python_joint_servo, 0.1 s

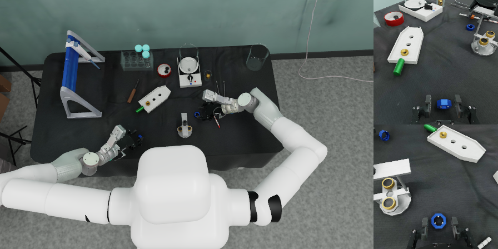R joints 62 46 -93 -76 47 2 43, 452 -84 40, 11 76 -64, 99 -14 0, 40. L joints -81 82 142 -116 -58 -21 5, 330 212 49, 62 -60 -51, -70 -72 -1, 41. Camera -42 -16 1229, 34 0 -94, 0 -100 0
right.servo_j([1.080, 0.810, -1.619, -1.327, 0.816, 0.043, 0.747])
right.gripper.move(0.040)
left.servo_j([-1.410, 1.428, 2.483, -2.019, -1.006, -0.362, 0.079])
left.gripper.move(0.041)

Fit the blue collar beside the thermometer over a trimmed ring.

right.servo_j([1.080, 0.807, -1.619, -1.326, 0.816, 0.042, 0.748])
left.servo_j([-1.089, 1.340, 2.336, -1.852, -0.936, -0.706, 0.126])
